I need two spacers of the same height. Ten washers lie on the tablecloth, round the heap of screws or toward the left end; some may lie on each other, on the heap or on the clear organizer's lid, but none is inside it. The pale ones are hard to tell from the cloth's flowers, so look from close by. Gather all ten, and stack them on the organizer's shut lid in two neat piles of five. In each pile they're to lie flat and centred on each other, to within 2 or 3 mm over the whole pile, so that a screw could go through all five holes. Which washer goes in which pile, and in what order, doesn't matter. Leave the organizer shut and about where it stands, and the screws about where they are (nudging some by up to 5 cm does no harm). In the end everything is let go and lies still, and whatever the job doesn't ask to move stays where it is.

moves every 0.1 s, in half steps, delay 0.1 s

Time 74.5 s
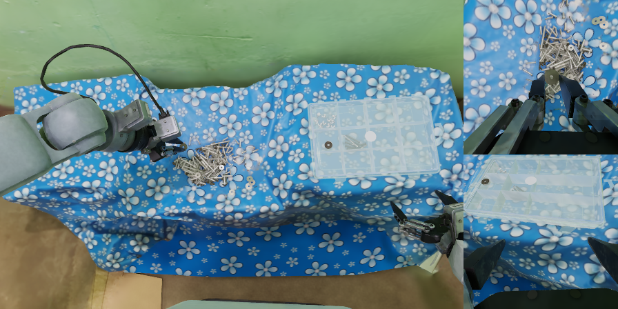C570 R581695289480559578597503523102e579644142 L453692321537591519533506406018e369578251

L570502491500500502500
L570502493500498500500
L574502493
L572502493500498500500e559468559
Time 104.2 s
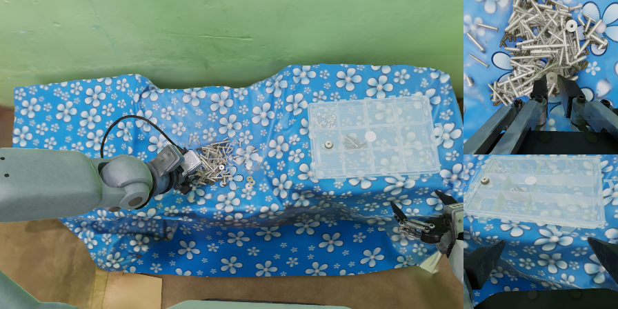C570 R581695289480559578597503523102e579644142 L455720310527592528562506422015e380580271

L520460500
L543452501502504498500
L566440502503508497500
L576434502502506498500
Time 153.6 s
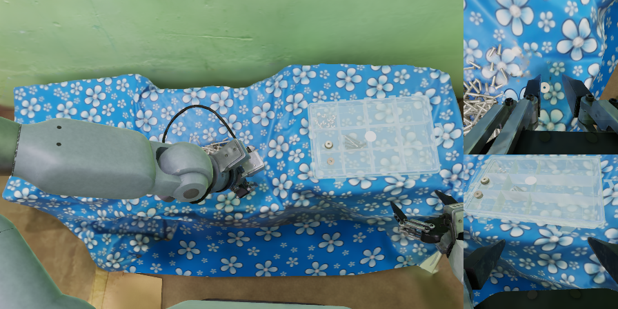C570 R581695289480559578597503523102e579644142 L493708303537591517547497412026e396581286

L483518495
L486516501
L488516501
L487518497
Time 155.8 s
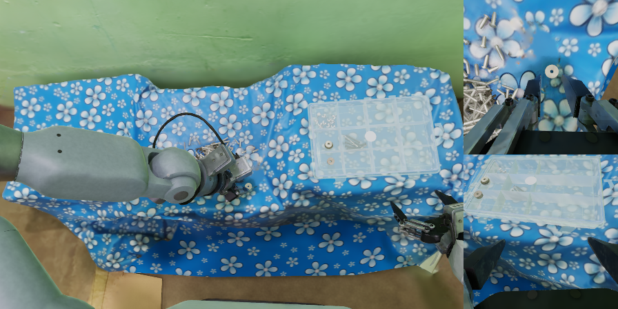C570 R581695289480559578597503523102e579644142 L488717301538592513547493412026e394586286

L507510505498500500500
L507510505496500499500
L505506503
L501506504
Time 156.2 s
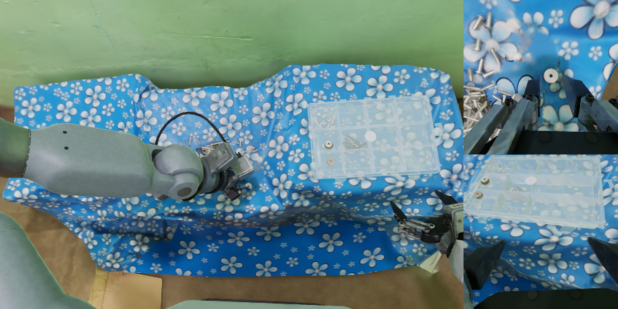C570 R581695289480559578597503523102e579644142 L489719302539591511547491412026e395587287

L502506500
L502506500
L500506498
L498506498
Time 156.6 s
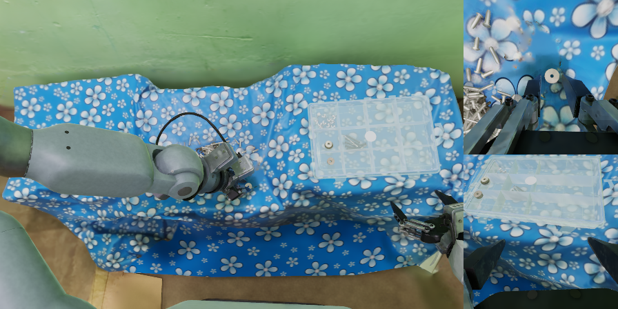C570 R581695289480559578597503523102e579644142 L489720302539591511547490412026e395588287

L498508498
L500500500
L500500500
hold
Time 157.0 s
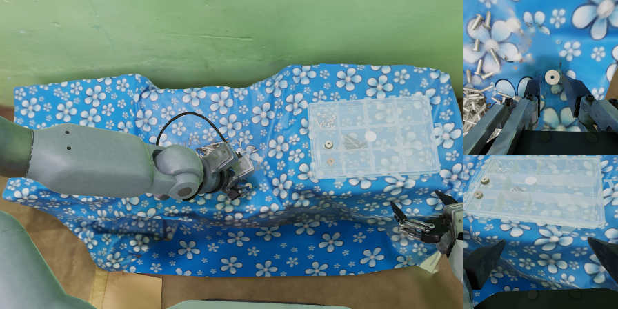C570 R581695289480559578597503523102e579644142 L489720302539591511547490412026e395588287

hold
L500504498
L498506498
L498506498500500500488
L497506497500500500488
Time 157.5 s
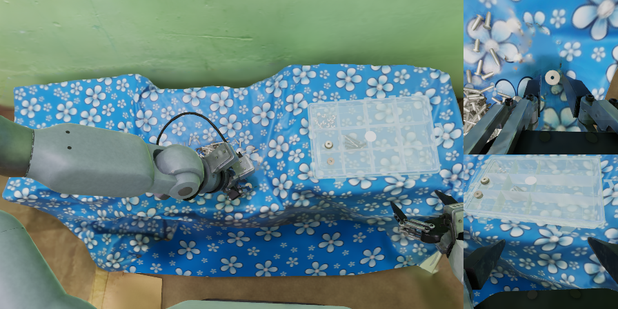C570 R581695289480559578597503523102e579644142 L489720302539591511547490412025e395588287

L495506497500500500491
L496504499
L495504497
L497504497
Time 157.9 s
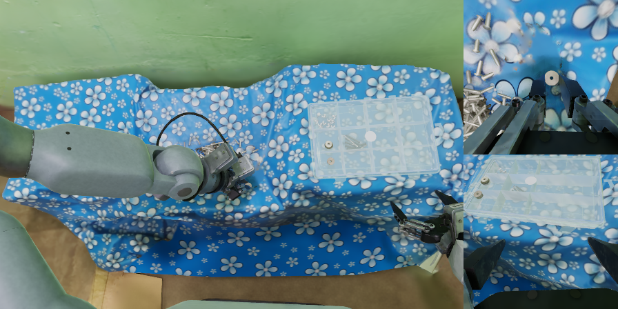C570 R581695289480559578597503523102e579644142 L489720303540591512547491412018e395588287

L497504497498500500507
L497504497
L497504497
L497504497
L497504497
L497504497
L497504497
L497504497
L496490499
L496476499
L513454503504500501500
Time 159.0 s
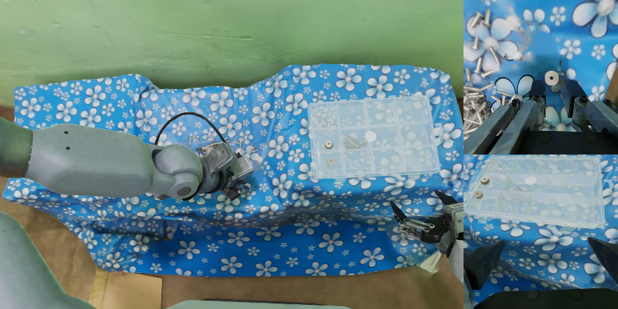C570 R581695289480559578597503523102e579644142 L488720302539591511547490412018e395587287

L532440506506500501500
L557424508508502500500
L570418512511502502500
L586422512513502501500
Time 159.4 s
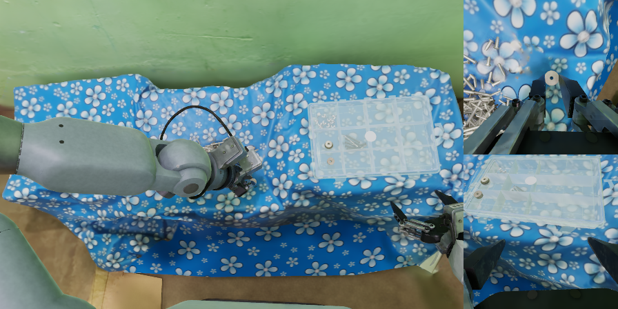C570 R581695289480559578597503523102e579644142 L495708303537592514548494413018e398581287

L592432511513502501500
L588452510510504500500
L580466512508504500500
L572474513506500501500e574478521
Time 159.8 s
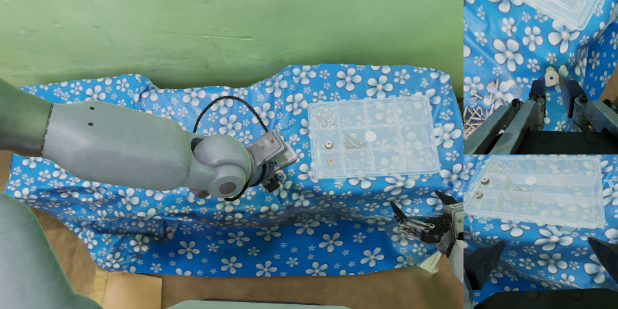C570 R581695289480559578597503523102e579644142 L511697305535591520548501412018e411575292

L572480513506500501500e576484521
L565486517508502500500
L558490512506502499500
L546494507504500499500
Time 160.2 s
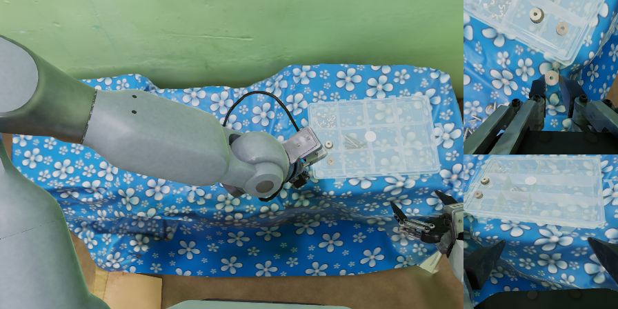C570 R581695289480559578597503523102e579644142 L524695307534591523547505412018e424573297

L530494506
L524500505e512520510
L524504505502500500500e511528512
L525506501
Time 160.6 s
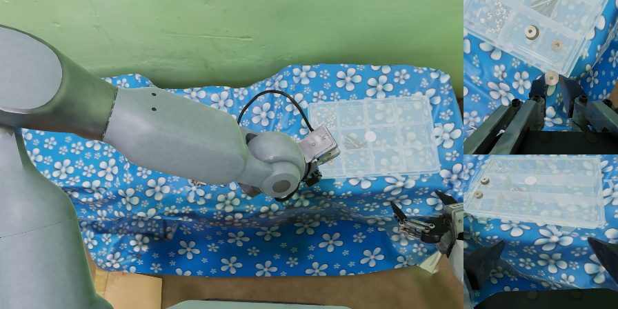C570 R581695289480559578597503523102e579644142 L529695308534591525547507412018e429575298

L520502500502500500500
L517502503
L517502503e506520507
L515502503502500500500e502524508
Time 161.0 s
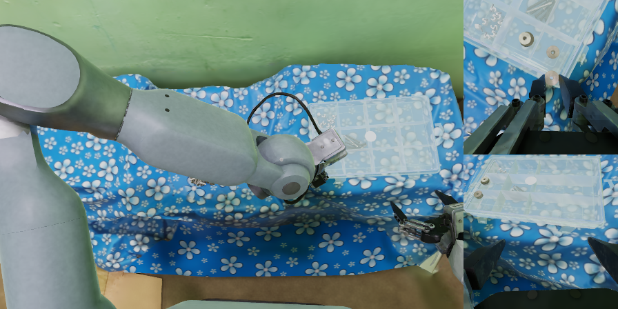C570 R581695289480559578597503523102e579644142 L533696308533591526547508412018e432578300

L515500503
L515500501
L509498502
L506498501
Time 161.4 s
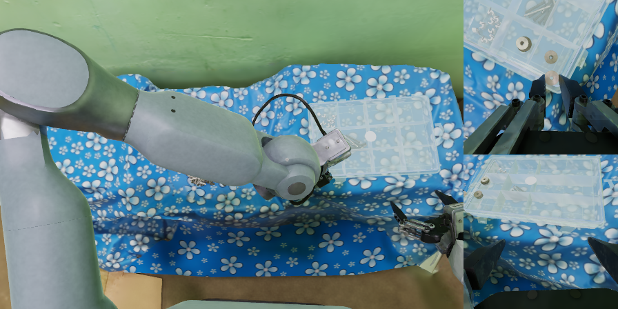C570 R581695289480559578597503523102e579644142 L534697308533591526547508412018e433581301

L504496501
L504496501
L504496501
L504496501
L504496501
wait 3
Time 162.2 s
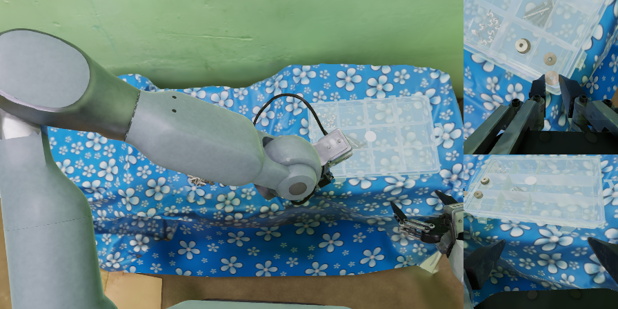C570 R581695289480559578597503523102e579644142 L535697308534590526547508412018e434581301

hold
L508502507
L515504511
L517504511502500500500
L512504508
L509504504e499524506
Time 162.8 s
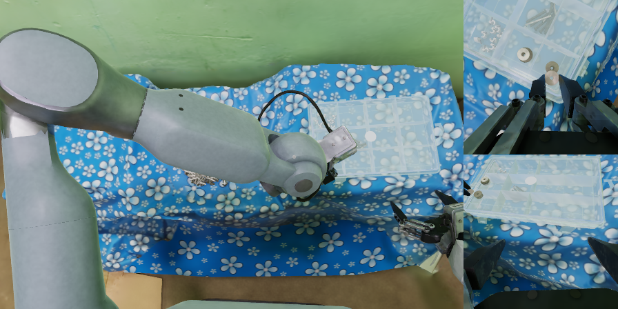C570 R581695289480559578597503523102e579644142 L538697310534590528547509412018e435582301

L509504504e497526505
L511504504
L509504506
L507504505
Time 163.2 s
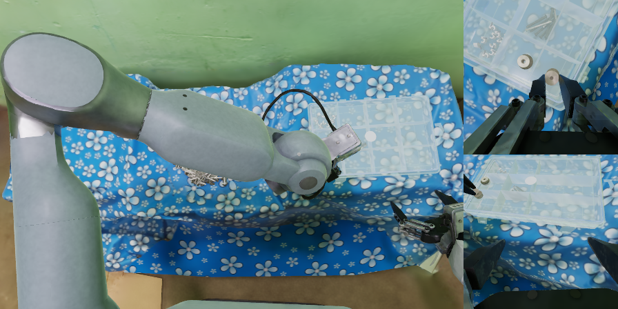C570 R581695289480559578597503523102e579644142 L540697312534590528547509412018e436585302

L502504500
hold
hold
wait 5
L500500500500500500514
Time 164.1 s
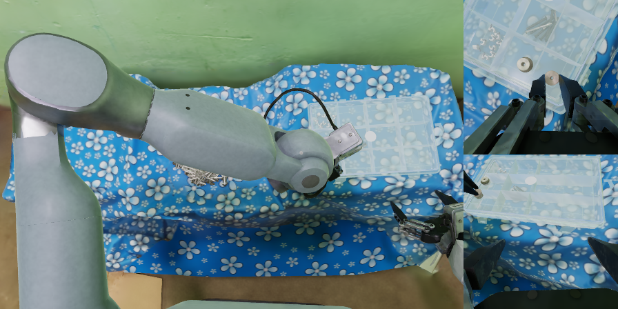C570 R581695289480559578597503523102e579644142 L540698312534590528547509412018e437585302

L500500500500500500506
hold
hold
hold
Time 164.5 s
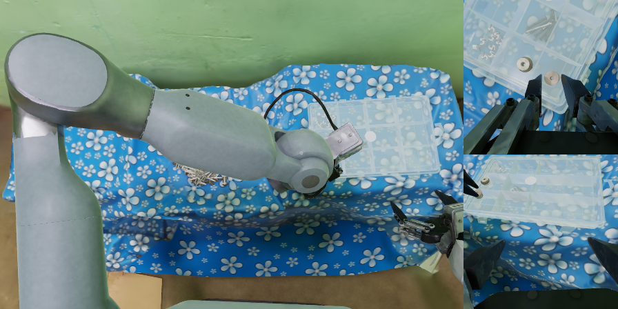C570 R581695289480559578597503523102e579644142 L540698312534590528547509412024e437585302

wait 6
L500488498
L501476496
L483460489502500500514
L465454481502500500514
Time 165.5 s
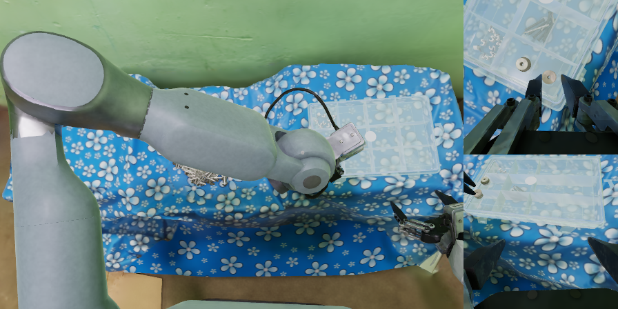C570 R581695289480559578597503523102e579644142 L540695311534590527547509412026e436584302

L467466480500500500522
L479480486500500500515
L484488491500500500509
L488490492
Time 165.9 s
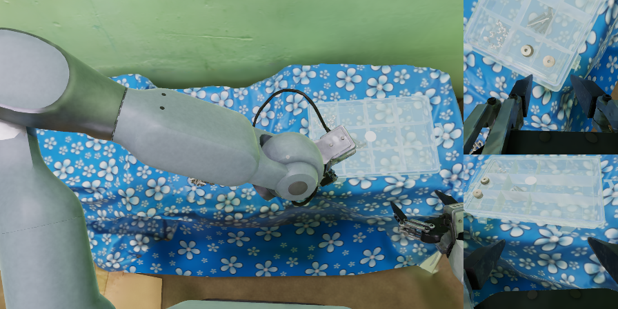C570 R581695289480559578597503523102e579644142 L534689307534590528547509412049e430579300

L489492494
L489492496
L489492498
L491492498
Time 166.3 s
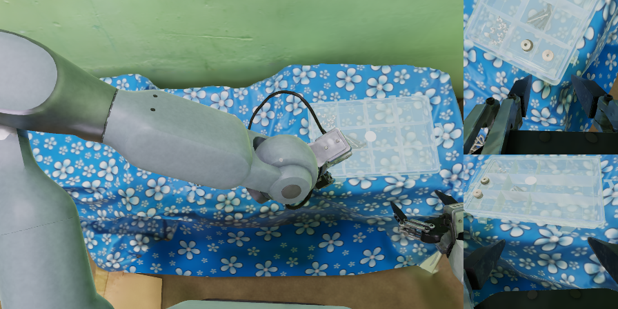C570 R581695289480559578597503523102e579644142 L532688306534590527547509412049e428578299

L491492498e496482493
L496496499e501484494
hold
hold
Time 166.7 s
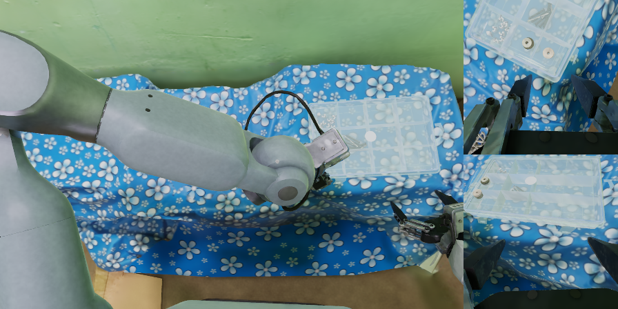C570 R581695289480559578597503523102e579644142 L531687305534590528547509412049e427576298

hold
hold
hold
hold
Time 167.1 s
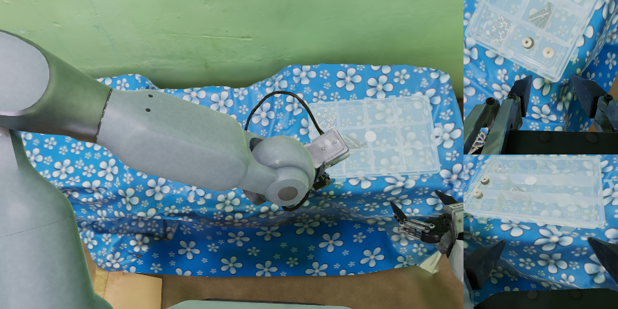C570 R581695289480559578597503523102e579644142 L531687305534590528547509412049e427576298

hold
hold
hold
hold
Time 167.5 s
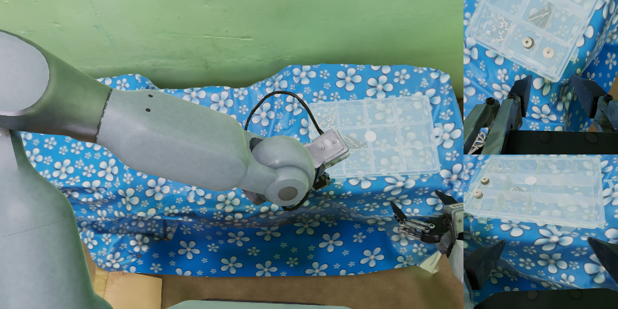C570 R581695289480559578597503523102e579644142 L531687305534590528547509412049e427576298

hold
hold
hold
hold
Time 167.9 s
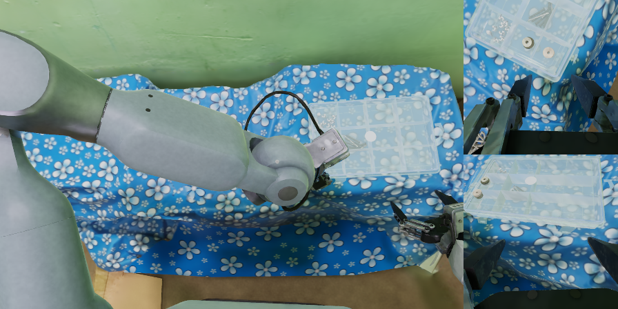C570 R581695289480559578597503523102e579644142 L531687305534590528547509412049e427576298

done
